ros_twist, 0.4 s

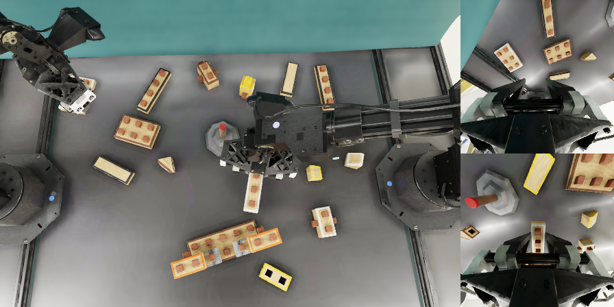R 41 -80 54, -1 -1 -100, -21 -98 2, 31. L 182 297 146, 2 -1 -100, -65 -76 -1, 50. Camera -120 -7 704, 29 -2 -96, -3 -100 1

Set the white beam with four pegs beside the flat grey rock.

right_twist: {linear: {x: 0.024, y: -0.002, z: -0.077}, angular: {x: -0.01, y: 0.01, z: -0.02}}
right_gripper: {position: 0.000}
left_twist: {linear: {x: 0.000, y: 0.000, z: 0.000}, angular: {x: 0.00, y: 0.00, z: 0.00}}
left_gripper: {position: 0.050}
